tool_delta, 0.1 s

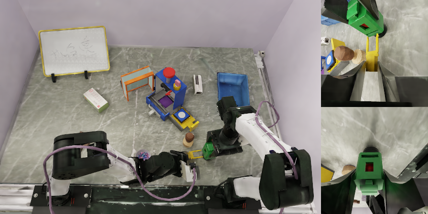R 232 878 343, 2 100 -2, 20 -2 -98, 46. L 131 893 318, 84 36 40, 14 56 -81, 24. Camera 938, 3 86 52, 100 -4 0

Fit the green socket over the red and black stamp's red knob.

R500500500500500500487 L502501505500500500485
